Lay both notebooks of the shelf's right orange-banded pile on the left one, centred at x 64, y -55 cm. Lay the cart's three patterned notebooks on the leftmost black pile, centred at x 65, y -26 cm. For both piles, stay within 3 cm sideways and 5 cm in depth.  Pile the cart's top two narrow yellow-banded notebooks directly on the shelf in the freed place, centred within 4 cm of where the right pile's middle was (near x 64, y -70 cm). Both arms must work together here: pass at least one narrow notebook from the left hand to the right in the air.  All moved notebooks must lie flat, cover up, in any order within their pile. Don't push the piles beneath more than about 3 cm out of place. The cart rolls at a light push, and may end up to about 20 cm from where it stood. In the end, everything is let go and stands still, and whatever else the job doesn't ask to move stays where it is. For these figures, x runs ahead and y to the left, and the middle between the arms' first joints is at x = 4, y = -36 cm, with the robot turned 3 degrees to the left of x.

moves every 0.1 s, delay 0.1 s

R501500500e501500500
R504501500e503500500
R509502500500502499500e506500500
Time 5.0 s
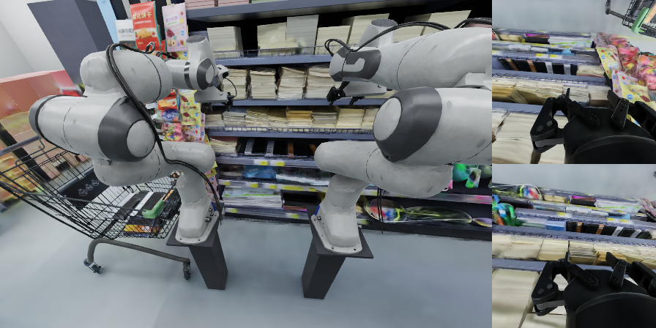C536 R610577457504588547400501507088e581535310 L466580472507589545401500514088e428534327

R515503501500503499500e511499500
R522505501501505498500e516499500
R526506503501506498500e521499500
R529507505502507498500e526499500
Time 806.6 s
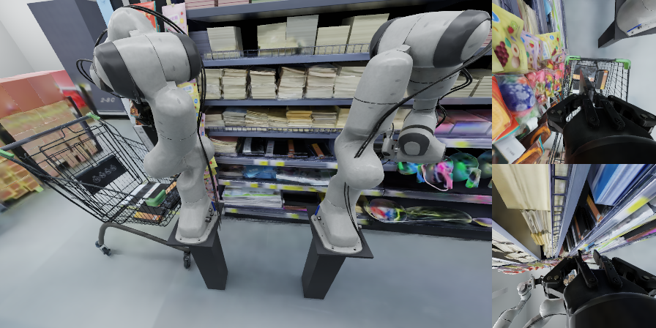C536 R627634449436535569523594474035e608510378 L382593462505600503473504404014e449512363

L547494499500497505490
L536494499501497504490
L534494498502496504490
L533494498502496504490
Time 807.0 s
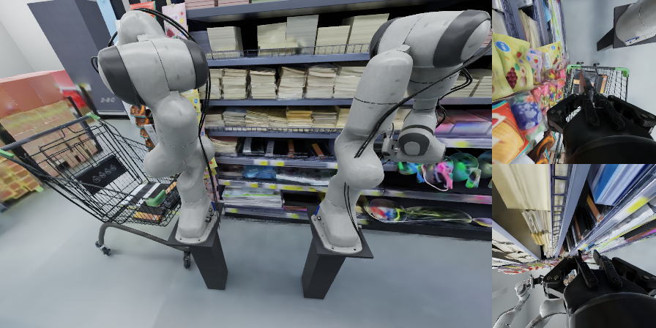C536 R627634449436535569523594474035e608510378 L394593461504600502472503404014e453515357

L536495499502496503490e512515474
L539495499502496504490e511515474
L543496500502495503490
L546496499502495504490
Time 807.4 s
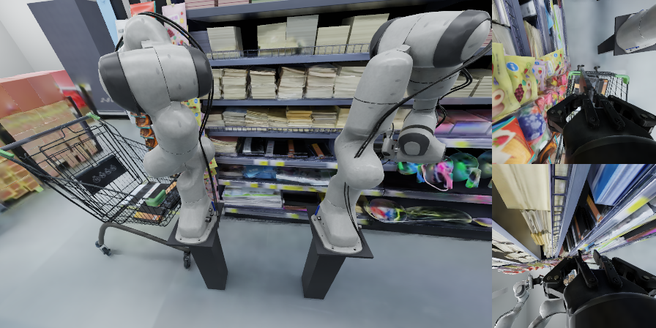C536 R627634449436535569523594474035e608510378 L406594461504600503473504404014e456518351

L548496499502495504490
L535496499502495504490
L532496498502495504490
L531497498502495504490
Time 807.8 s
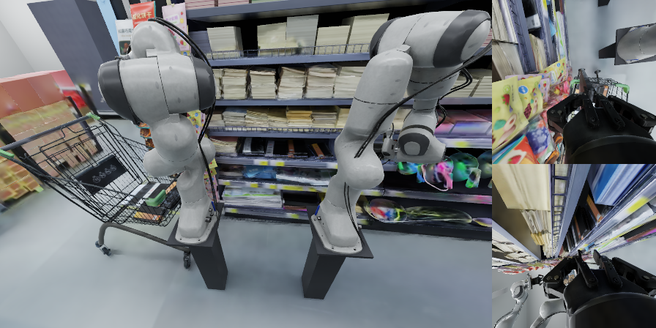C536 R627634449436535569523594474035e608510378 L420594460504600503474504403014e458522345

L535497499502495503490
L538497499502495503490
L539497499503495504490
L538498499503494504490
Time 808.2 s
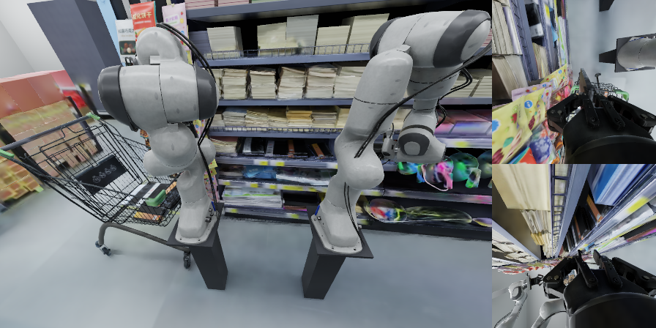C536 R627634449436535569523594474035e608510378 L430595460505600503475505403014e459525341

L538498498503494504490
L538498498503494504490
L540499498503494504490
L543499498503494504490
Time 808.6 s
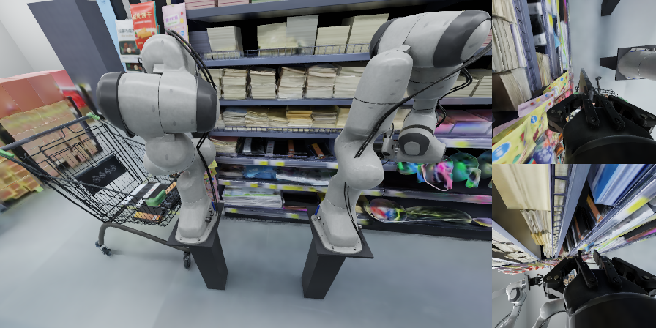C536 R627634449436535569523594474035e608510378 L443595459504600505477505403014e459528337

L545500498504493503490
L532499499503494503490
L529499498504494503490
L529499499504493503490
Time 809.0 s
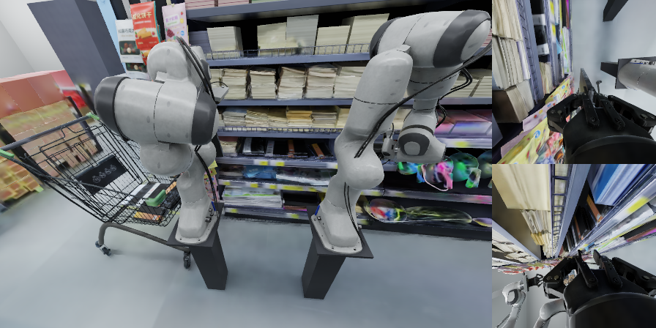C536 R627634449436535569523594474035e608510378 L457596457505600506479507402014e458531333

L534500499504493503490
L537500499505493504490
L541501499506491504490
L543501500508490504490
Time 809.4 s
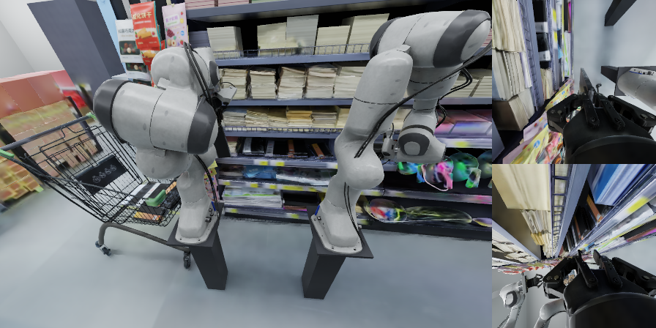C536 R627634449436535569523594474035e608510378 L469598455505600507483508402014e458534330

L543501501509489504490
L531499504509490504490
L527499506509490504490
L523499507509491503490
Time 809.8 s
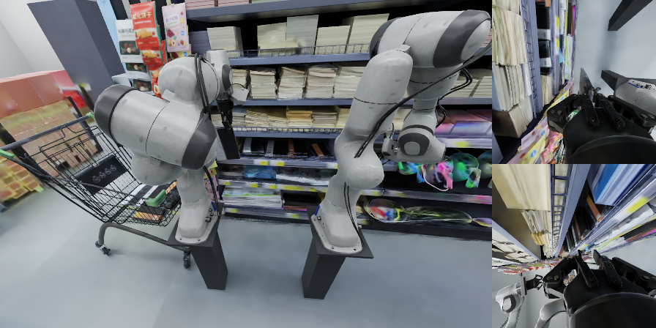C536 R627634449436535569523594474035e608510378 L479599452503599510489510401014e458537327

L522499508509491503490
L516498509508492503490
L514497509508493503490
L512496510508493503490
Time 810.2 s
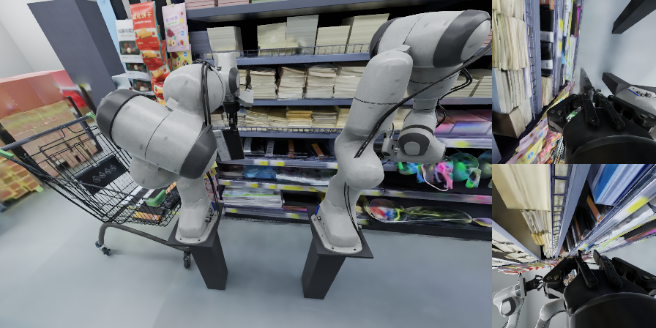C536 R627634449436535569523594474035e608510378 L484601452502599513493513401014e459540326

L512496510508494502490
L512496509508494502490
L512496509508494502490
L511496509507494503490
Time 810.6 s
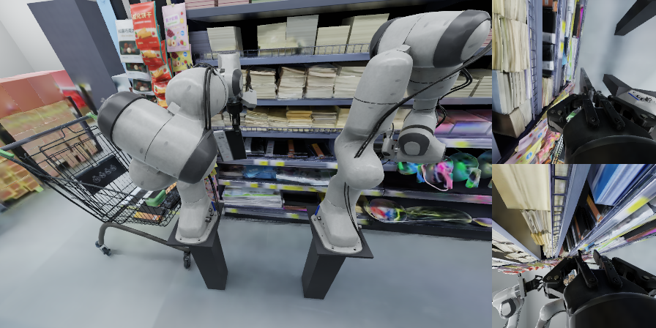C536 R627634449436535569523594474035e608510378 L488601451502599515496515401014e459541325

L511496509507494503490
L509495510507495503490
L506494510507495502490
L504494510506496502490e508508497
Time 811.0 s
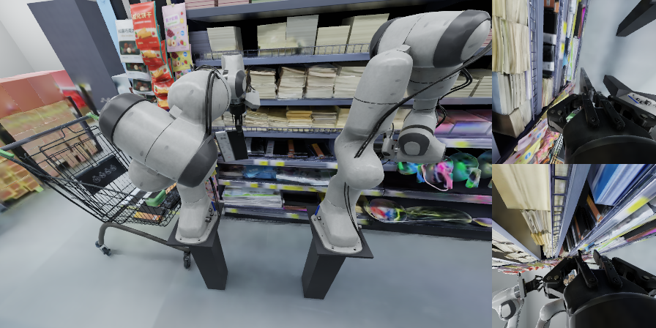C536 R627634449436535569523594474035e608510378 L490602451501599516497516401014e459542324

L503494510506496502490
L502495510506496503490
L501495511506496503490
L500495510505497503490
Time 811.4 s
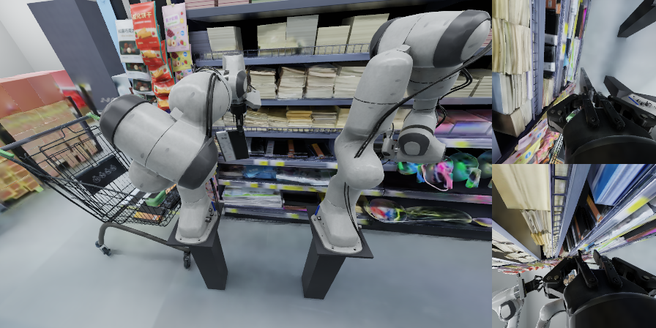C536 R627634449436535569523594474035e608510378 L491601452500598519499519402014e460543323

L498495508503498502490
L497497506
L497498504
L498500502
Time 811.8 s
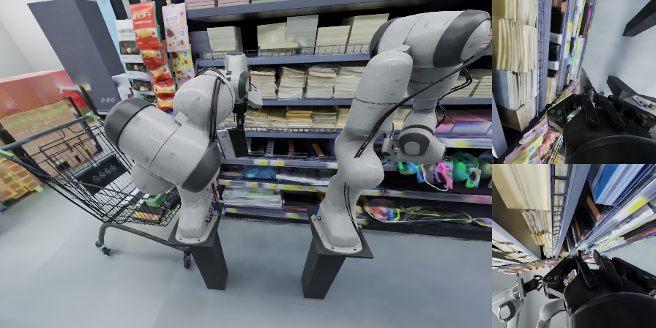C536 R627634449436535569523594474035e608510378 L491600454499598522501522402014e461544323

hold
hold
hold
L514504498503497500490
L529508496506494501490
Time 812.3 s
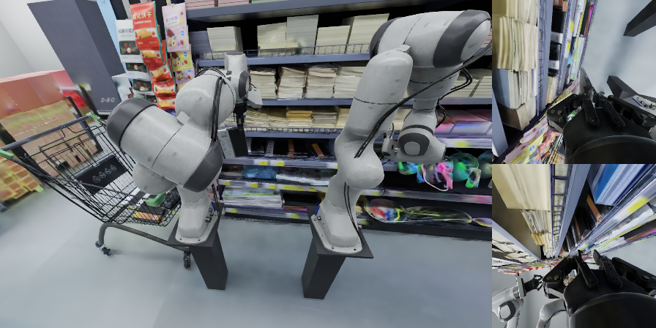C536 R627634449436535569523594474035e608510378 L491600454499597522501522403014e462545323

L542511495509491500490
L537509494508493500490
L537511493510492499490
L537513495513491499490
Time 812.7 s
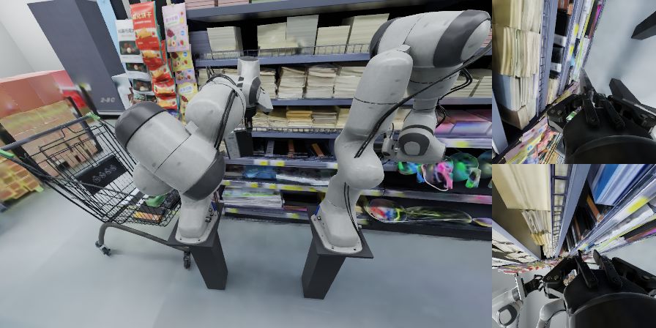C536 R627634449436535569523594474035e608510378 L502604453494595529508530405014e464549321

L538514495514491499490
L535522499518492501490
L531527503521492502490
L520521504517494501490
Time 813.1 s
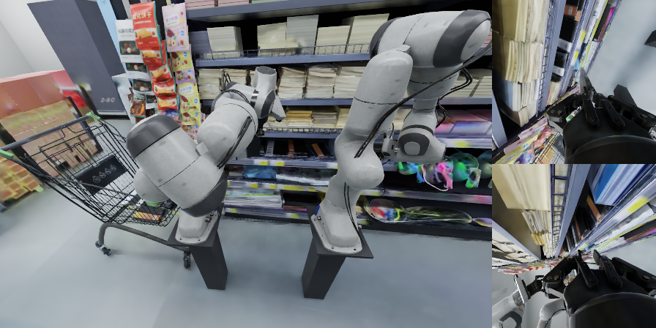C536 R627634449436535569523594474035e608510378 L513611453490590542515543411014e466556318

L514523509518495502490
L512524514520496502490
L510523516519497502490
L508526521520497503490
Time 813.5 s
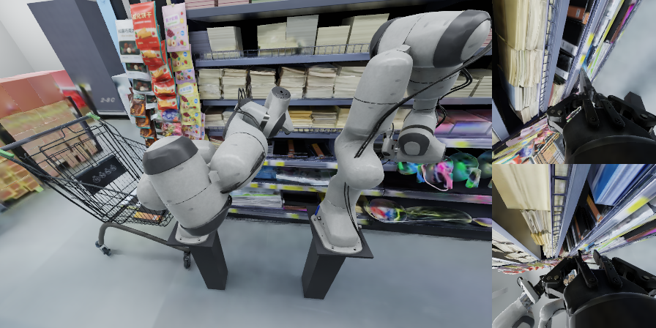C536 R627634449436535569523594474035e608510378 L519620454485582556515558420014e469567315

L507526528522498503490
L505519527520498502490e513537499
L505514534521501502490e517533503
L505508538520504500490
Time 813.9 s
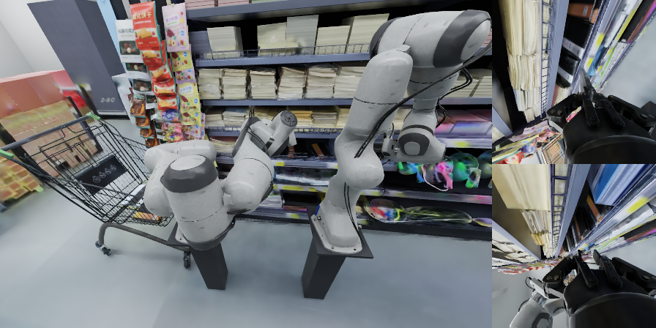C536 R627634449436535569523594474035e608510378 L521630461481569570513572432014e473576314

L505504536517505499490
L500499535514505499490
L498494531511506499490
L497491528509506499490e516496511
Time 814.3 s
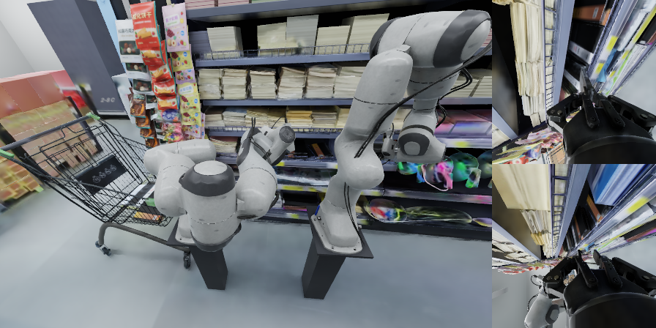C536 R627634449436535569523594474035e608510378 L523634470485559579510581442014e478580317

L496490524507506500490e514490511
L495492519505506500490
L495493514503506500490
L495494511502505499490
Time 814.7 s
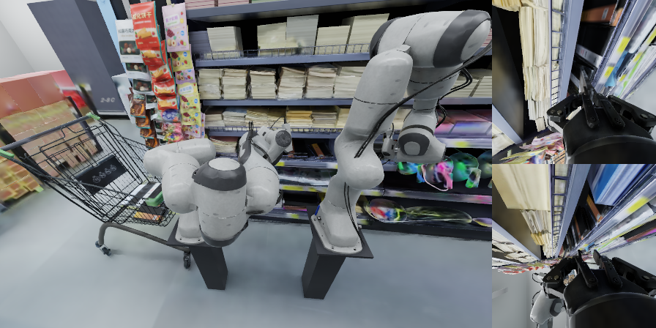C536 R627634449436535569523594474035e608510378 L522633477488553584506585447014e484580320

L495493510502505499490
L494493509502505499490
L494493509502505499490
L494493506501503499490
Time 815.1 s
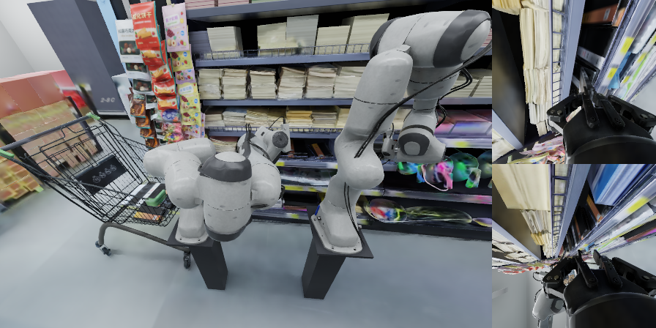C536 R627634449436535569523594474035e608510378 L522634480491552585504586448014e486579322

L495492504
L496491502
L497491501
L497491501
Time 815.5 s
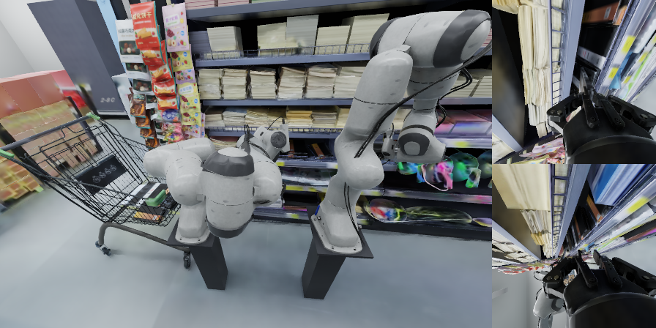C536 R627634449436535569523594474035e608510378 L522634481491552585504585448014e487577323

L497490501
L496492501
L496494500
L498495499
